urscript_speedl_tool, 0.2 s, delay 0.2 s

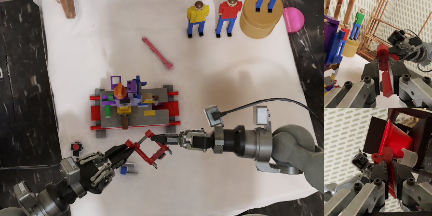R -14 1117 210, -100 0 3, 1 95 31, 10. L -70 1114 189, 82 1 58, 52 -46 -72, 12. Camera 1359, 0 97 24, 100 0 0

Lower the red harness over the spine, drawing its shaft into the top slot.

speedl(in_tool([0.006, -0.002, 0.000, 0.00, 0.00, 0.00]), a=5) # right
rq_move(199) # right
speedl(in_tool([0.000, 0.000, 0.000, 0.00, 0.00, 0.00]), a=5) # left
rq_move(255) # left
